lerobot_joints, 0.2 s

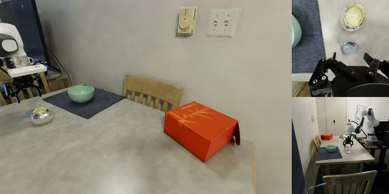R joints 34 40 3 -97 -4 137 -52, 544 404 82, 1 -2 -100, -100 0 -1, 87. Camera 313 -445 414, 77 49 -41, 55 -83 3
{"j1.pos": 34.0, "j2.pos": 39.9, "j3.pos": 3.4, "j4.pos": -96.6, "j5.pos": -4.2, "j6.pos": 137.0, "j7.pos": -52.4, "grip.pos": 100}

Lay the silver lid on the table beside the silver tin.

{"j1.pos": 33.5, "j2.pos": 37.3, "j3.pos": 4.0, "j4.pos": -98.2, "j5.pos": -3.4, "j6.pos": 136.0, "j7.pos": -52.9, "grip.pos": 100}
